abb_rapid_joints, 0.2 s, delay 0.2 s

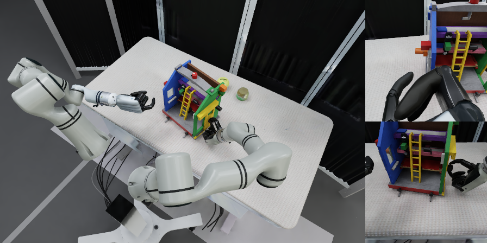R joints 47 -80 37 -81 -81 -33 -211, 435 -108 75, 82 57 0, 0 0 -100, 30, tips -17 96 111, -33 122 134, -29 87 77, -41 86 60, -60 81 54. L joints -13 -82 -23 -81 -23 -69 -105, 320 149 192, 90 -16 -40, -17 -98 1, 44, tips 19 90 118, 42 125 140, 36 84 80, 48 85 63, 64 81 53. Camera -136 -338 976, 46 31 -83, 57 -82 0
T_ROB_R: MoveAbsJ [47.0,-80.0,36.9,-81.2,-81.1,-32.6,-211.0], vmax, fine, tool0;
T_ROB_R: g_MoveTo 30.4;
T_ROB_R: Set_thumb [-16.7,95.6,111.4];
T_ROB_R: Set_index [-32.5,121.8,134.3];
T_ROB_R: Set_middle [-28.6,86.8,77.4];
T_ROB_R: Set_ring [-40.9,86.2,60.0];
T_ROB_R: Set_little [-59.8,80.8,54.2];
T_ROB_L: MoveAbsJ [-13.0,-82.1,-23.1,-81.1,-22.7,-69.0,-104.8], vmax, fine, tool0;
T_ROB_L: g_MoveTo 44.1;
T_ROB_L: Set_thumb [18.9,90.1,117.8];
T_ROB_L: Set_index [42.4,125.5,140.2];
T_ROB_L: Set_middle [35.6,84.5,80.5];
T_ROB_L: Set_ring [48.5,85.2,63.2];
T_ROB_L: Set_little [64.0,80.8,53.0];

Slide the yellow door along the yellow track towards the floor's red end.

T_ROB_R: MoveAbsJ [47.0,-80.0,36.9,-81.1,-81.0,-32.7,-211.1], vmax, fine, tool0;
T_ROB_R: g_MoveTo 35.5;
T_ROB_R: Set_thumb [-16.5,96.0,110.8];
T_ROB_R: Set_index [-32.5,121.0,134.1];
T_ROB_R: Set_middle [-28.6,86.8,77.3];
T_ROB_L: MoveAbsJ [-12.2,-80.3,-23.0,-80.3,-22.4,-71.3,-105.5], vmax, fine, tool0;
T_ROB_L: g_MoveTo 51.1;
T_ROB_L: Set_thumb [18.7,90.6,117.1];
T_ROB_L: Set_index [42.4,125.4,140.2];
T_ROB_L: Set_little [64.1,80.8,53.1];
